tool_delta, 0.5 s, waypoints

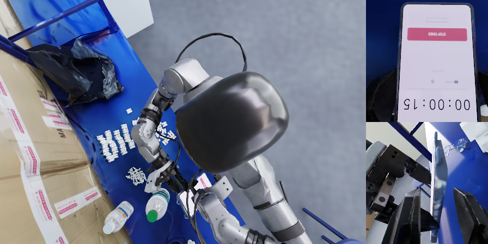R -1 578 -133, 61 15 -78, -62 70 -35, 33. L 51 614 -147, -12 99 -3, 50 3 -87, 79. Camera 732, 0 99 15, 100 0 0

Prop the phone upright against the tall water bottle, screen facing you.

R500502515500502499499 L500500500500500500459
